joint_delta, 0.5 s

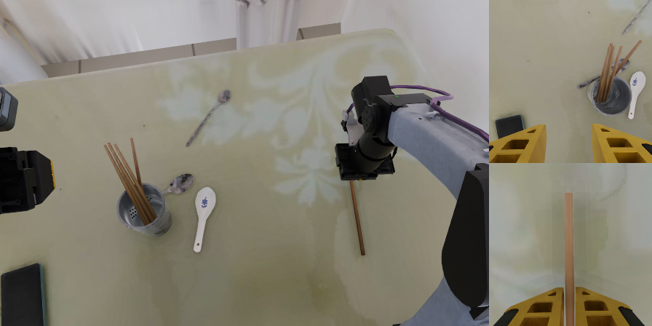R joints -1 111 73 -53 -1 3, 343 -232 25, 0 1 -100, -6 -100 -1, 4. L joints 13 78 98 -84 6 10, 277 274 303, 45 -1 -89, 1 -100 2, 28. Camera 97 19 698, 40 -4 -92, -9 -100 0

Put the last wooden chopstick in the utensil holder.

R603316510471420530496
